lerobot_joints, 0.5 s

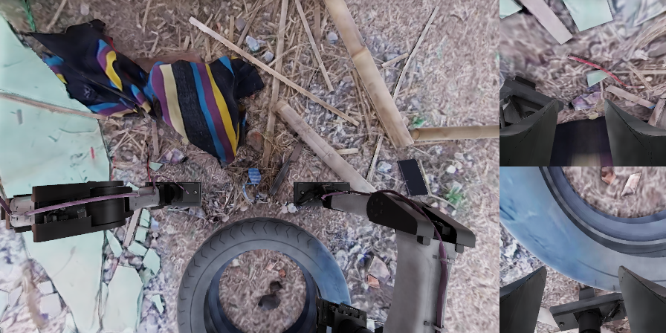R joints 168 89 90 -71 2 4, -301 -229 308, -34 12 -93, 29 96 2, 73. L joints 96 82 52 -58 1 -34, 2 507 162, 1 3 -100, 76 65 3, 46. Camera 53 3 854, 7 -1 -100, 0 -100 1
{"right_j1.pos": 167.6, "right_j2.pos": 88.5, "right_j3.pos": 90.4, "right_j4.pos": -70.9, "right_j5.pos": 2.1, "right_j6.pos": 3.6, "right_grip.pos": 84, "left_j1.pos": 95.9, "left_j2.pos": 82.4, "left_j3.pos": 52.4, "left_j4.pos": -58.2, "left_j5.pos": 1.1, "left_j6.pos": -34.5, "left_grip.pos": 53}

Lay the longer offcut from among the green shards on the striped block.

{"right_j1.pos": 167.7, "right_j2.pos": 88.2, "right_j3.pos": 88.6, "right_j4.pos": -70.9, "right_j5.pos": 0.0, "right_j6.pos": 1.9, "right_grip.pos": 83, "left_j1.pos": 108.6, "left_j2.pos": 83.8, "left_j3.pos": 42.5, "left_j4.pos": -46.1, "left_j5.pos": -3.6, "left_j6.pos": -47.5, "left_grip.pos": 53}
